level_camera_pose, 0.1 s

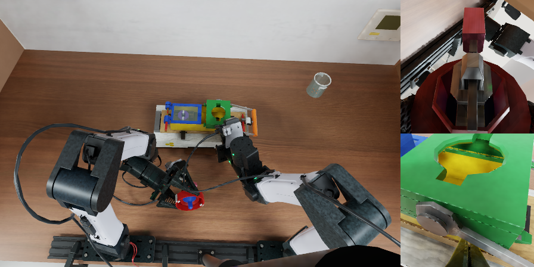R 89 741 374, -30 41 86, 94 0 33, 0. L -19 722 162, 83 26 -49, 45 -83 33, 79. Camera 836, 2 89 45, 100 -2 0
R522685344470541586594500533000 L495681290583526451545417533079

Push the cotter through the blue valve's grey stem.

R522686345470543585594500533000 L495681290583526451545417533038
